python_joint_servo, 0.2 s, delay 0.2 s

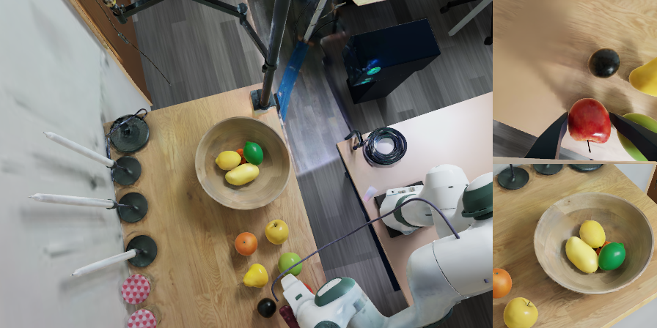R joints -12 2 27 -133 -5 135 46, 496 130 47, 0 -1 -100, 29 -96 1, 83. Camera 580 -165 1107, -6 -17 -98, -95 32 0
arm.servo_j([-0.207, 0.042, 0.464, -2.315, -0.087, 2.358, 0.798])
arm.gripper.move(0.083)

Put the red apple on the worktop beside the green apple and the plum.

arm.servo_j([-0.201, -0.139, 0.448, -2.150, 0.025, 2.028, 0.713])
arm.gripper.move(0.085)
